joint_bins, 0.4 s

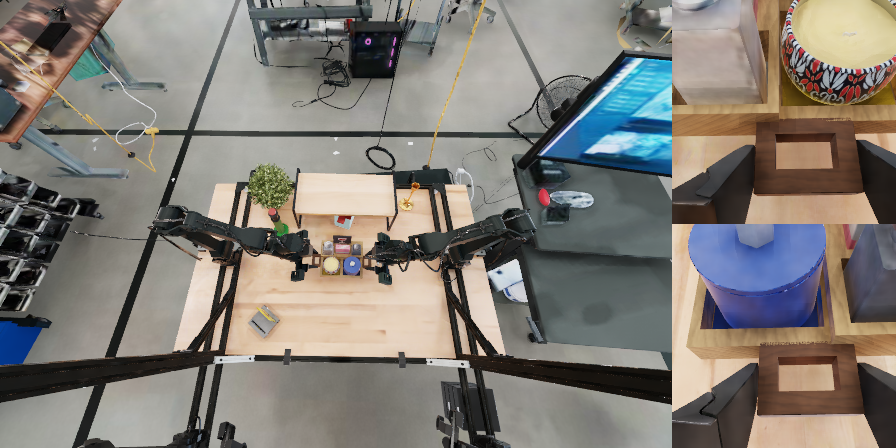R joints 11 76 42 -11 8 9, -38 -102 131, 2 71 -71, 100 -3 0, 46. L joints -5 77 43 -11 -4 -3, -33 95 130, -1 -70 -71, -100 2 0, 46. Camera -302 11 1037, 42 1 -91, 1 -100 0

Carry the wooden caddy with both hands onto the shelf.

110 122 134 117 113 115 110 144 125 136 116 139 139 113
